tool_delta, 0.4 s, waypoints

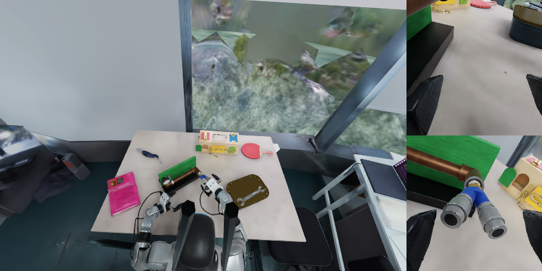R 54 875 470, -52 32 79, 73 -32 60, 82. L -110 951 393, 77 22 60, 64 -19 -75, 83. Camera 1034, 3 72 69, 100 -4 0

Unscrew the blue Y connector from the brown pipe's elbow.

R498496498502499540501
